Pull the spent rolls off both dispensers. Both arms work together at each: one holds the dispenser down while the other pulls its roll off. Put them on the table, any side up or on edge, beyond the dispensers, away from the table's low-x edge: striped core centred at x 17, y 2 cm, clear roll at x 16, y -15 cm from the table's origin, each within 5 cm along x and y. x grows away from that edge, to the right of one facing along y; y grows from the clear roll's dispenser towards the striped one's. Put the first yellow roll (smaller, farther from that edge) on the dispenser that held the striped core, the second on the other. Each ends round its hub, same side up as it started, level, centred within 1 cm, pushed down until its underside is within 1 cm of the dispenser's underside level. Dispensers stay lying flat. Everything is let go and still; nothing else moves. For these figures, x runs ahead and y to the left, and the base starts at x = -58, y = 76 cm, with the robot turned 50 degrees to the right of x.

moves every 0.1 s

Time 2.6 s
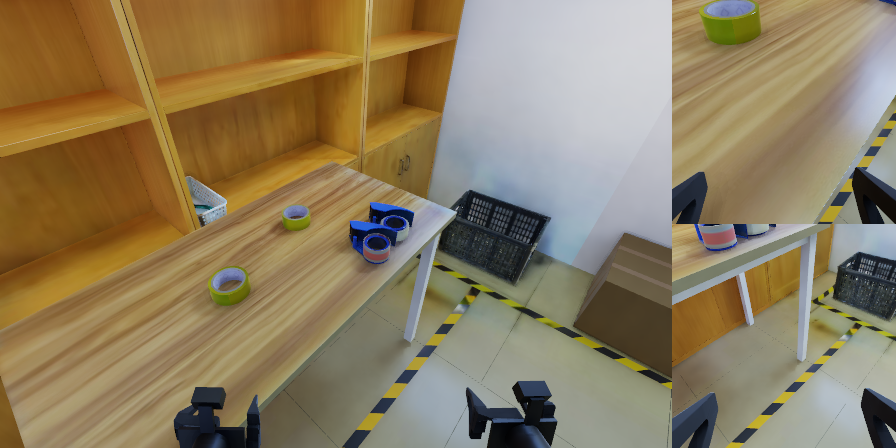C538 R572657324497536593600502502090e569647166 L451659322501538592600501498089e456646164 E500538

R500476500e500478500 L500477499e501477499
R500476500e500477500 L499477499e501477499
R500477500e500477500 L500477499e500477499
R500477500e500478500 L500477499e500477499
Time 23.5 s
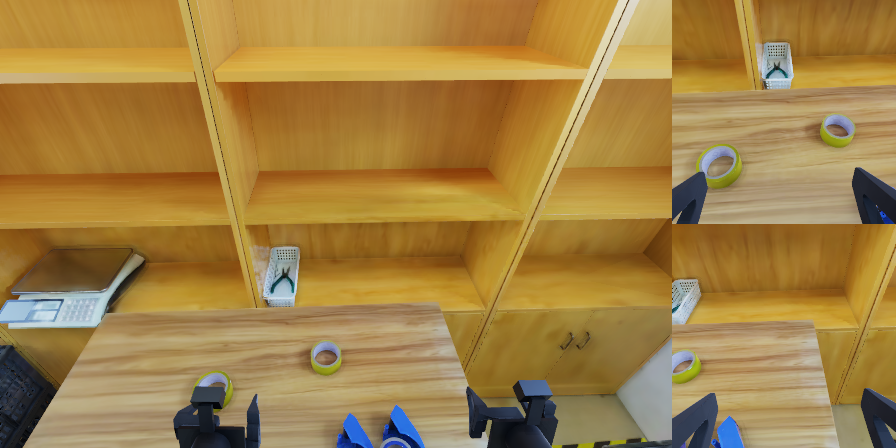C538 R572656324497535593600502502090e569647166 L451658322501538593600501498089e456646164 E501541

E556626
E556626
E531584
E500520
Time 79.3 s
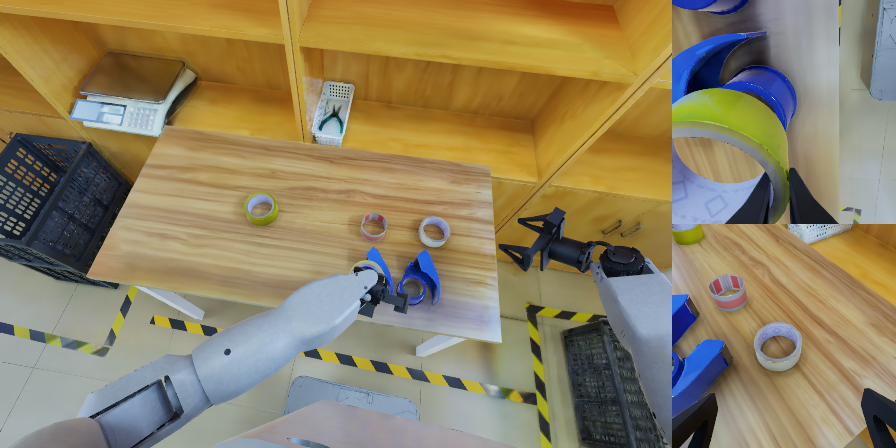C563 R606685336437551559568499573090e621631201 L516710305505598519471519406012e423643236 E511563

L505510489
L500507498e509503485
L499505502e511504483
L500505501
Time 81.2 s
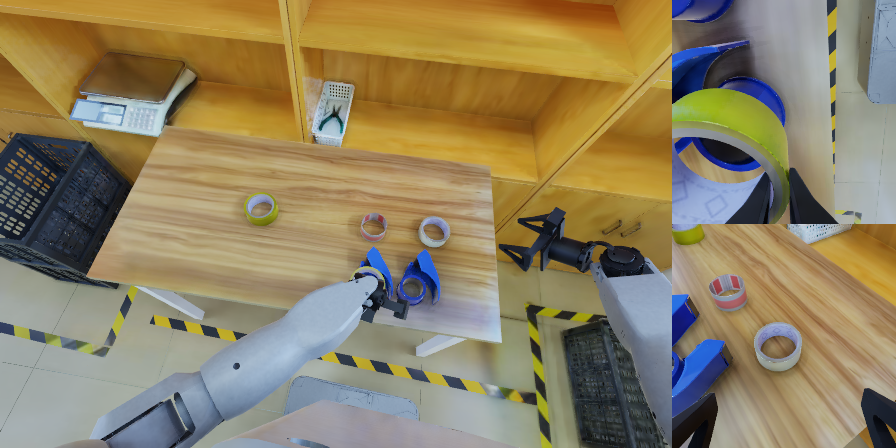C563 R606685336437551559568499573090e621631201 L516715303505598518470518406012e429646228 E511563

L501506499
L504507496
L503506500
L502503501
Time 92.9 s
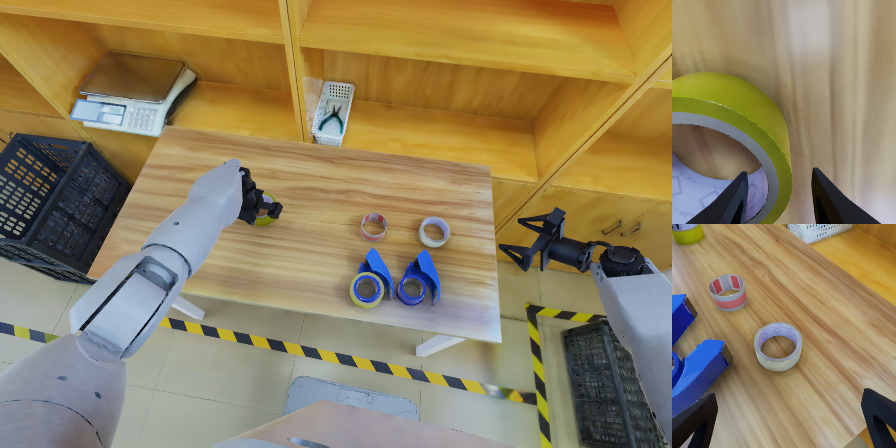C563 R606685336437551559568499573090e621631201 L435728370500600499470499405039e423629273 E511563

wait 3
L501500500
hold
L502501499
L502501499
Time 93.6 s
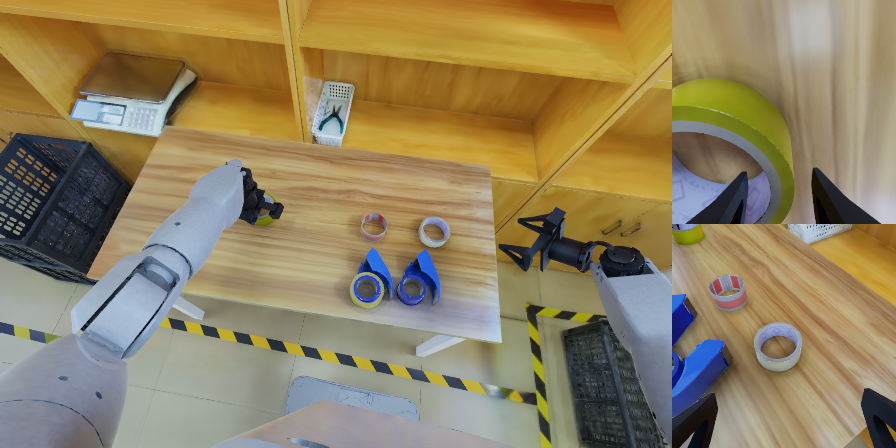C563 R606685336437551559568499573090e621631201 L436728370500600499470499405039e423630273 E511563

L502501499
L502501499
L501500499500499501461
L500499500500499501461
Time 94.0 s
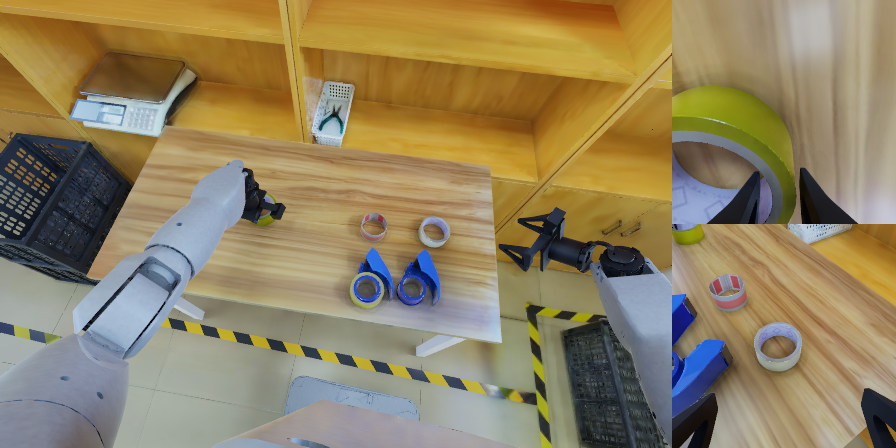C563 R606685336437551559568499573090e621631201 L437729370500600499469499405020e423630273 E511563

L499499500500500500476
L499500500500500500486
L499500500500500500486
L500499500500500500486
L500495500
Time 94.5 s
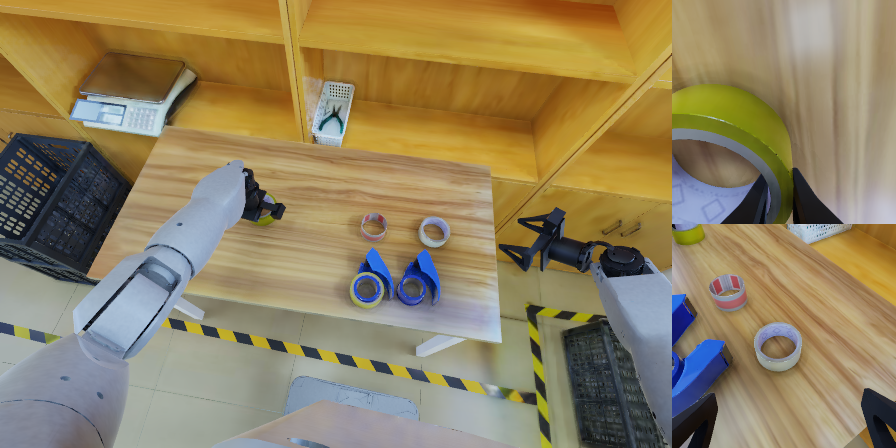C563 R606685336437551559568499573090e621631201 L437729370500600499469499405015e423630273 E511563

L499490500
L502480498
L504471497
L510466492
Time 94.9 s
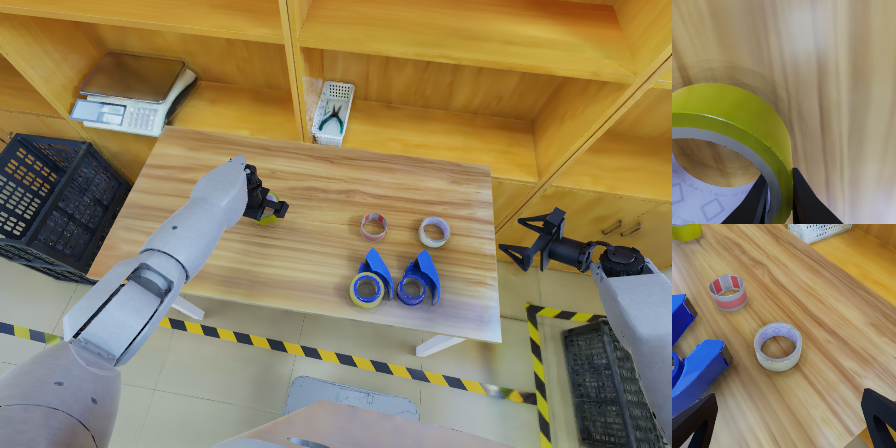C563 R606685336437551559568499573090e621631201 L440723369500600498468498405015e420630270 E511563

L516464489
L529469482
L536476477
L543483472
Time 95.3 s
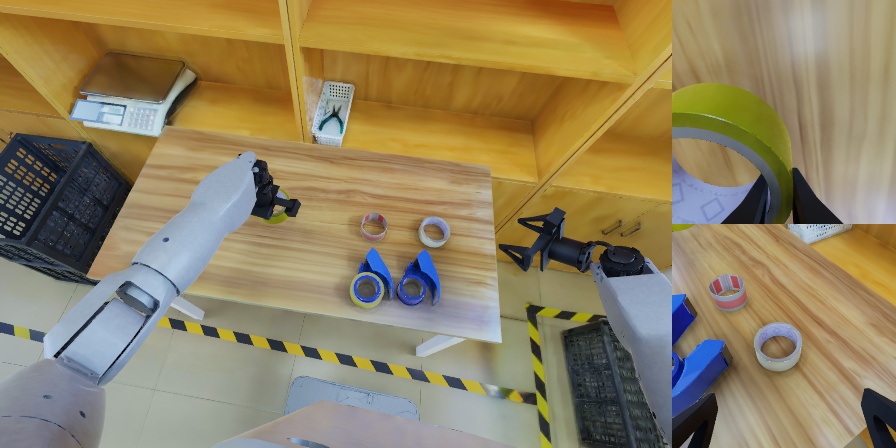C563 R606685336437551559568499573090e621631201 L449711363499600499469499405015e415631264 E511563

L547488469
L551490468
L553491467
L552491469
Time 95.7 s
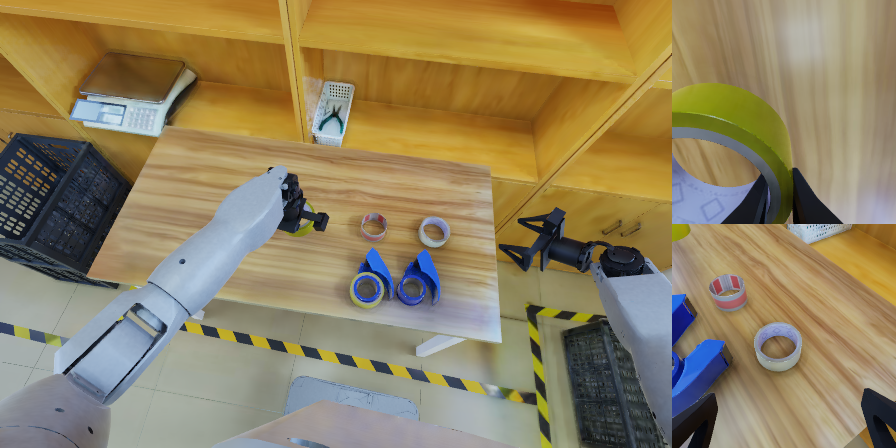C563 R606685336437551559568499573090e621631201 L471707349499600499469499405015e418636257 E511563

L552491470
L552493470e511505494
L553496470e512505496
L551498471
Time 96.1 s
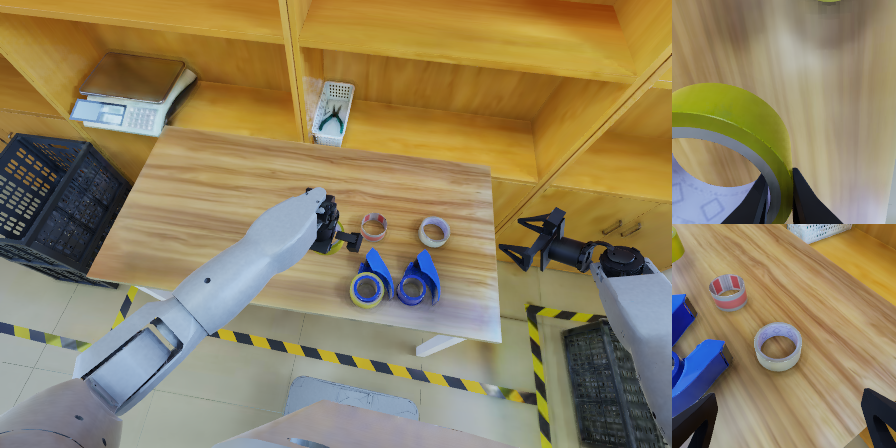C563 R606685336437551559568499573090e621631201 L491707335499600498469498405015e423639253 E511563

L551497474
L553497473
L553499470
L554500468e524506497
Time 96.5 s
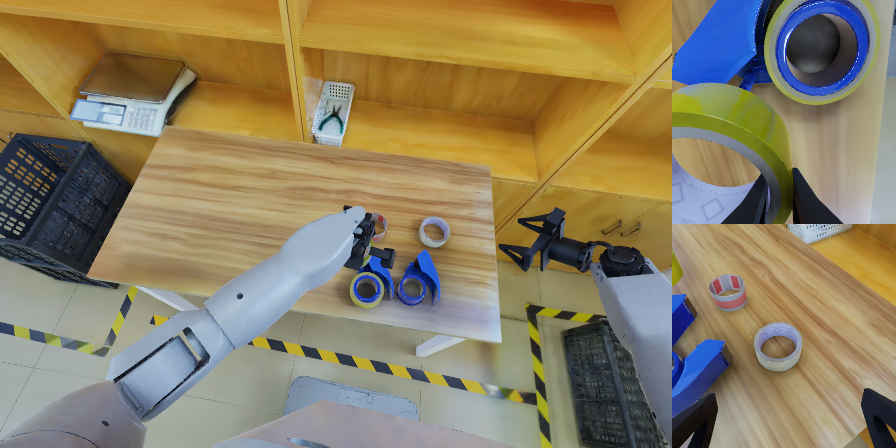C563 R606685336437551559568499573090e621631201 L511707324499600499469499405015e433642251 E511563

L554499469e526505497
L550498473
L548496479
L539496483
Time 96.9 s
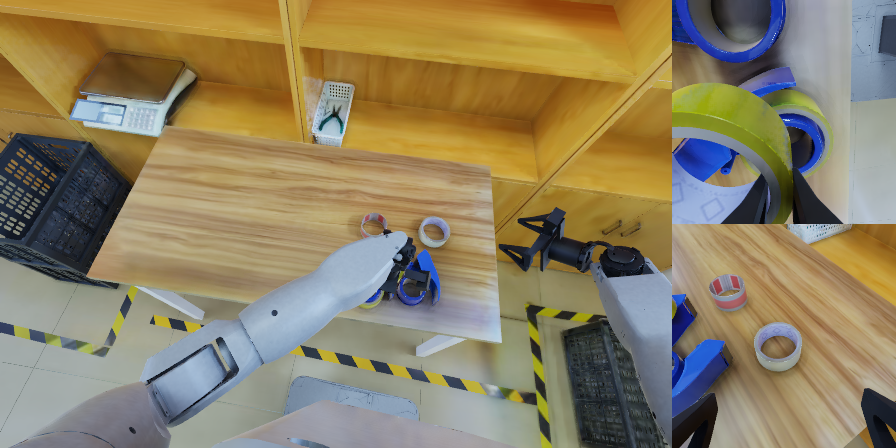C563 R606685336437551559568499573090e621631201 L529708312499600499469499405015e443645249 E511563

L531497486
L519498492
L510498497e512502492
L503497501e508501493
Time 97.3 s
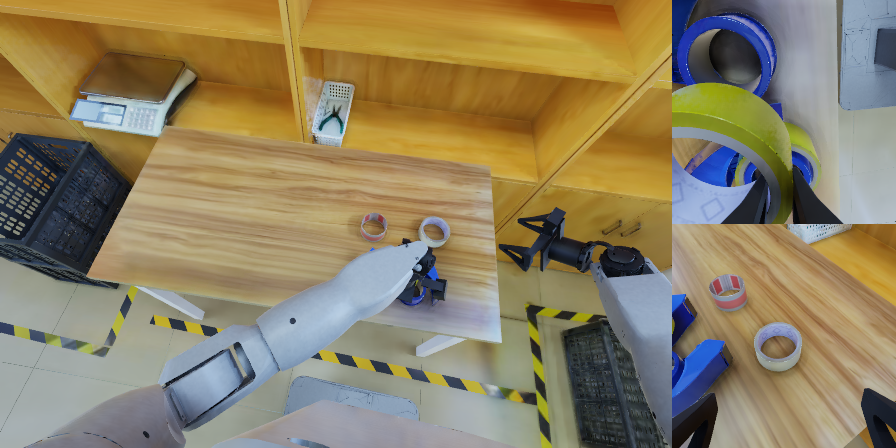C563 R606685336437551559568499573090e621631201 L536708308499600499469498405015e448646247 E511563

L501497502
L501499499
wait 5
L505500497502500500490
L509501495504500499490
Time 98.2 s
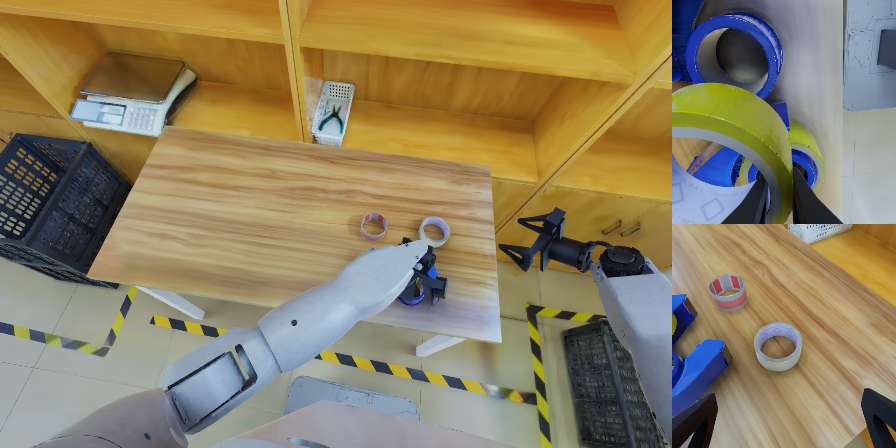C563 R606685336437551559568499573090e621631201 L537708309499600500470500405015e449646246 E511563

L518502489507500498490
L523503484508500498490e517505473
L519503486506500499490e518505472
L518503485504500498490
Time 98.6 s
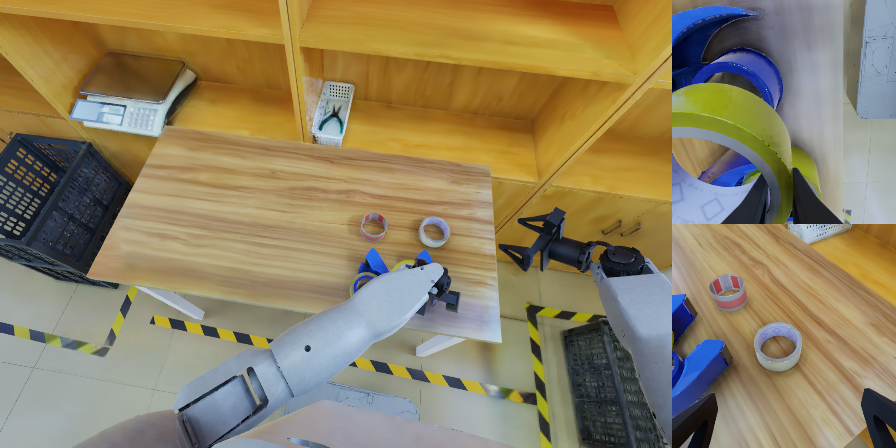C563 R606685336437551559568499573090e621631201 L544710304501599510469510405015e454648238 E511563

L514504490504500499490
L509503498506499500490e514501479
L507503497504499500490e516501477
L508505493
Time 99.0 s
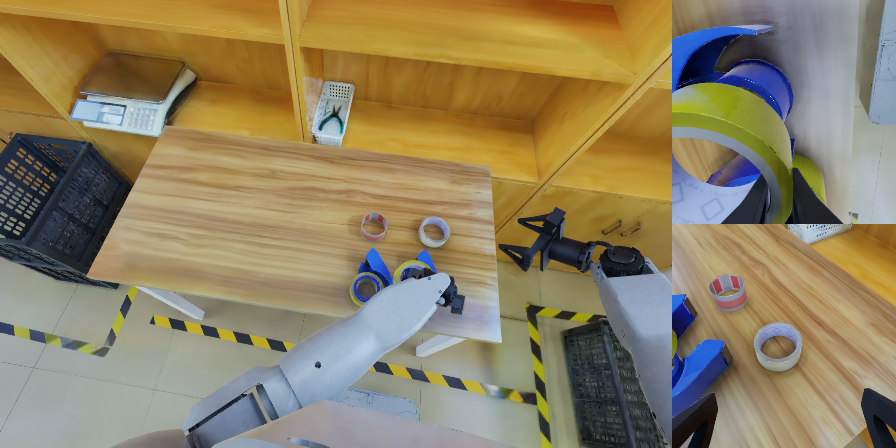C563 R606685336437551559568499573090e621631201 L547711304501598517471517406015e459649231 E511563

L507507490
L503506499
L501505502502500500490e510499486
L500504503e511499485
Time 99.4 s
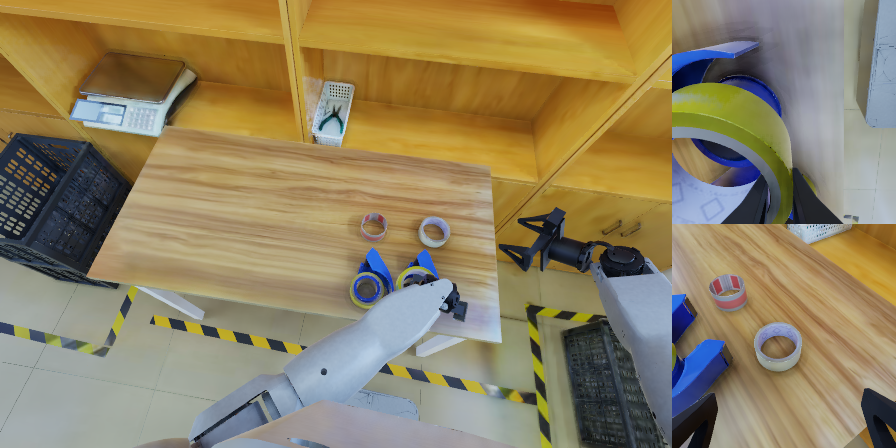C563 R606685336437551559568499573090e621631201 L549714302502598517470517406015e462649228 E511563

L502504499
L503504494
hold
L499499502
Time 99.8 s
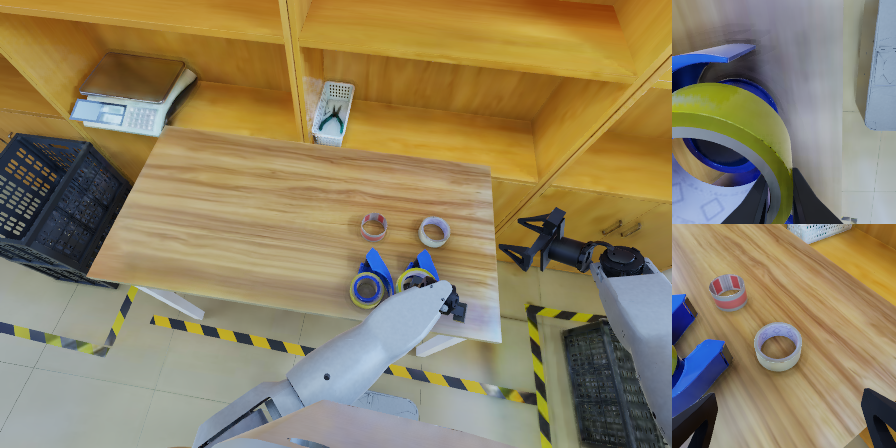C563 R606685336437551559568499573090e621631201 L549715300502599516470516406015e464649225 E511563

L500498502
L500498501
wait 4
L499500501
L498501501
L498503502
L498506501
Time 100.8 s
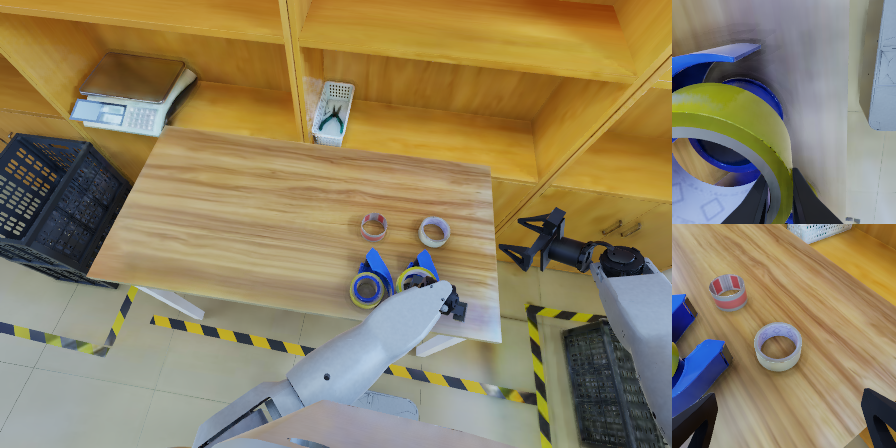C563 R606685336437551559568499573090e621631201 L549715301503598518470518406015e464649225 E511563

L499507501
L500506501
Re499499500 L500503501e500499504
L501503502
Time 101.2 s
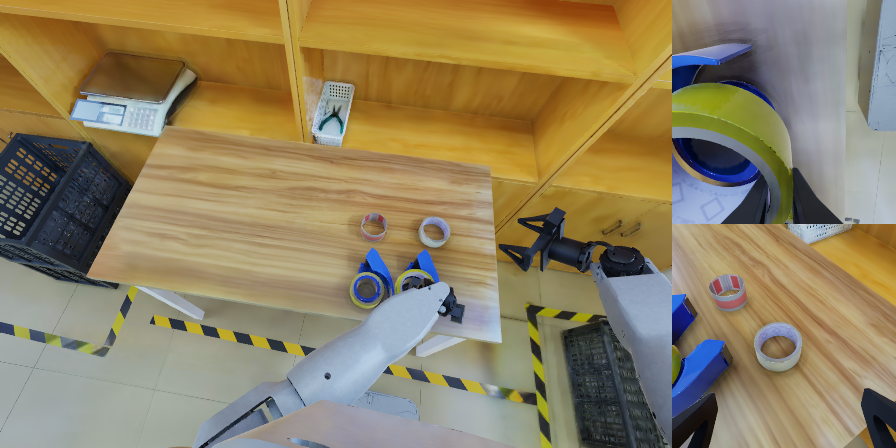C563 R606685336437551559568499573090e621631201 L549718301503599517470517406015e464649225 E511563

L500504505
L500506504497500500490
L500506502493500499490
L501503503492500499490
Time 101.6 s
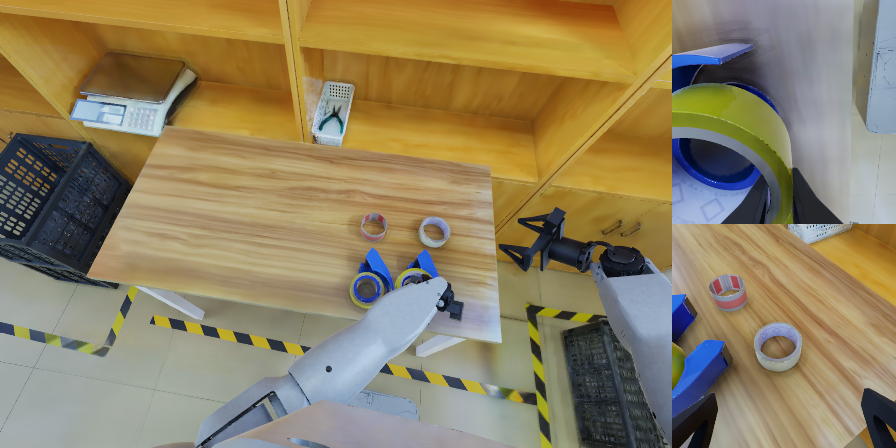C563 R606685336437551559568499573090e621631201 L549720302503599512469513406015e465649227 E511563

L500502502491500499490
L501500502495500500490
L501498502
L501498501
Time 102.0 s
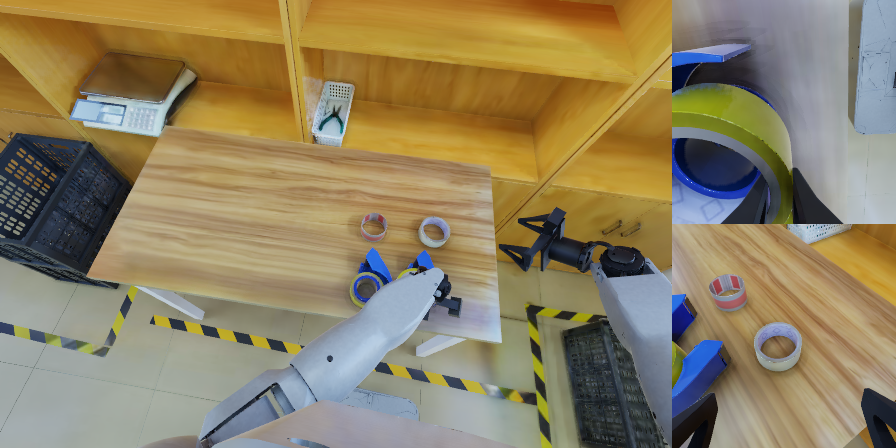C563 R606685336437551559568499573090e621631201 L549721302503600506469507405015e466649230 E511563

hold
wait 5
L501500501498500500490
L501502500497500500490
L501503502496500500490
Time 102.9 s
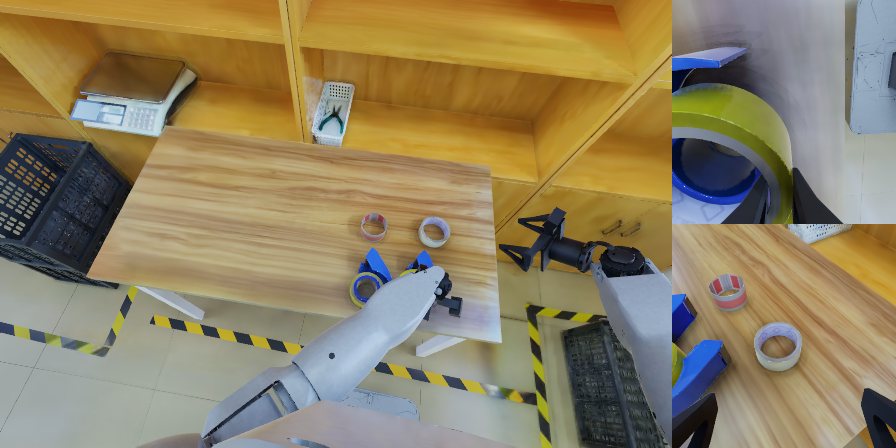C563 R606685336437551559568499573090e621631201 L549722302503600503469504405015e467648231 E511563

L501504502495500501490
L501501502496500501490
L501499502
L501498501500500499514
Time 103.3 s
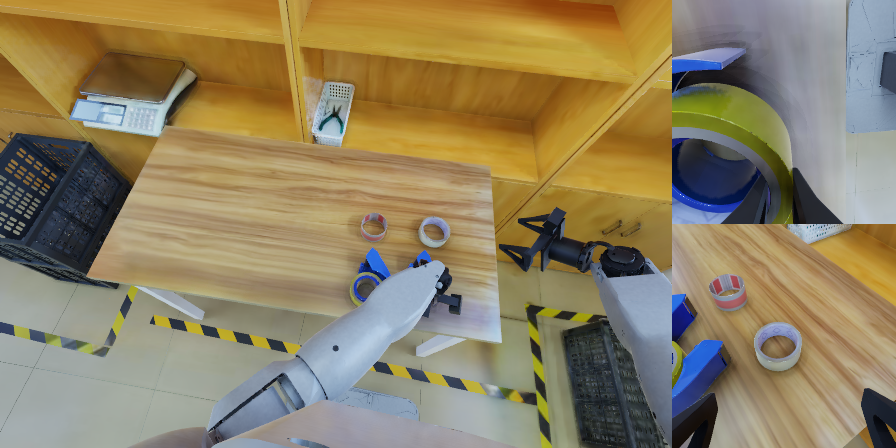C563 R606685336437551559568499573090e621631201 L549723303502600499469500405015e469648233 E511563

L500499500500500499512e496499504
L500500500500500500510e496499504
L498500501
L496500501
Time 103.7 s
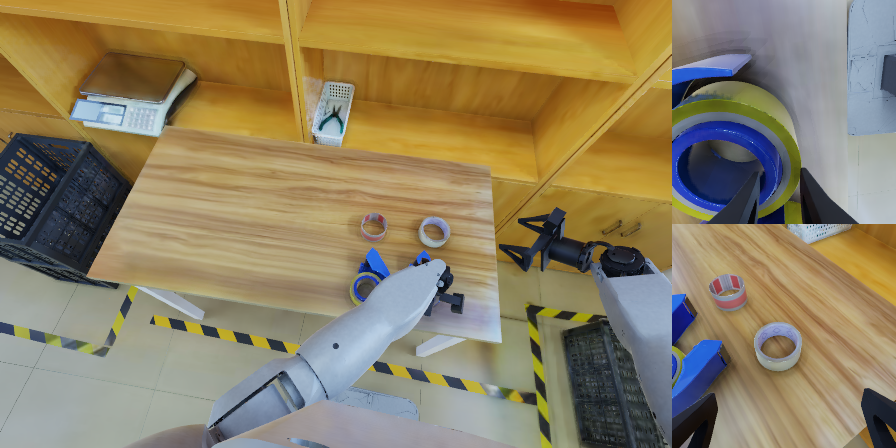C563 R606685336437551559568499573090e621631201 L551722303503600499469500405025e469648234 E511563

L498500498
L499498499500500500507
L500495499500500500507
L502492503500500500505
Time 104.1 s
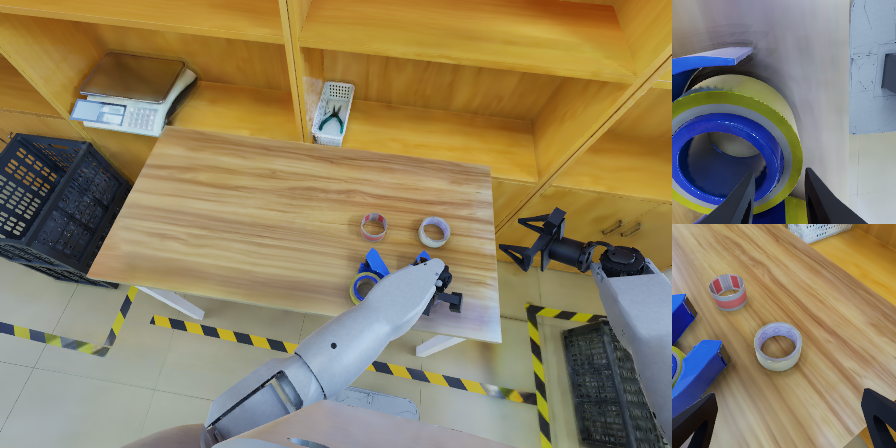C563 R606685336437551559568499573090e621631201 L550722303503600499469500405031e468648234 E511563

L502492506
L503498509
L503503511
L503504506
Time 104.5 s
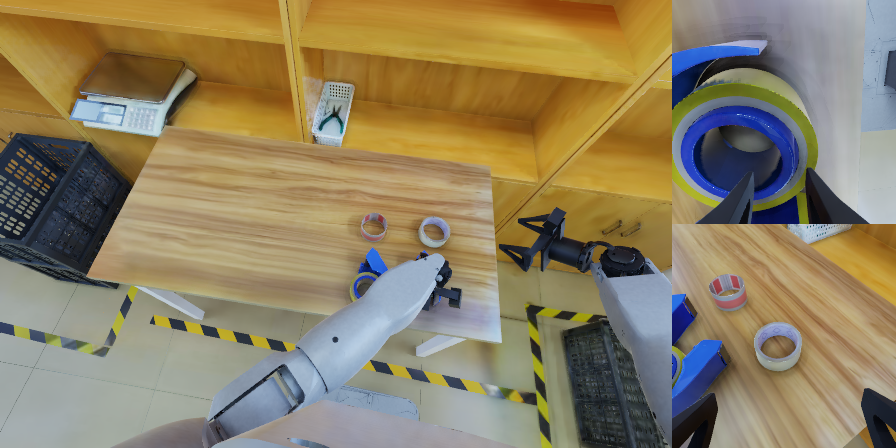C563 R606685336437551559568499573090e621631201 L550722306502600500469501405032e469648236 E511563

L503504501
L504504499e499498505
L503505499e498498506
L501505501
